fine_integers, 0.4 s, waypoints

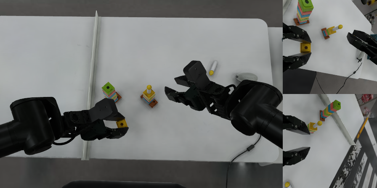R 480 -124 135, 47 49 -74, 70 -71 -3, 40. L 345 45 121, 21 -57 -79, -93 -36 1, 31. Camera 116 -23 1155, 31 1 -95, 2 -100 0
48035,-12390,13479,-24816,-10051,-9525,4030,34519,4472,12141,22009,-15037,7341,3100

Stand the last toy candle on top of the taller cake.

51510,-18306,11266,-28088,-5006,-10138,4050,39267,8300,16934,24260,-12146,8463,1858
